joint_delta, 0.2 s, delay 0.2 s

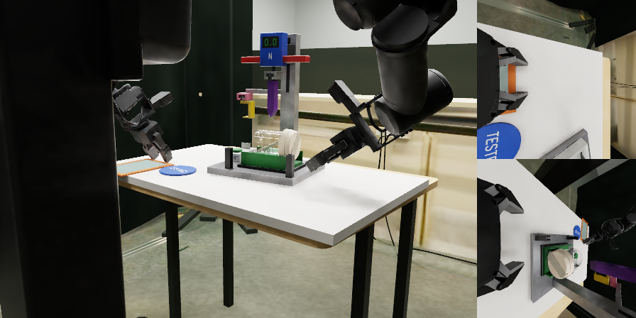R joints -12 -52 46 -72 -12 -28 62, 277 -218 58, -14 78 -61, 98 18 -1, 99. L joints 38 47 -12 -117 54 25 30, 228 299 14, 51 -1 -86, -1 -100 0, 59. Camera -553 -718 276, 73 65 -21, 67 -75 0

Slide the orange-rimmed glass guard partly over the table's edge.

R500499499498499498500499 L535505503490491481498501
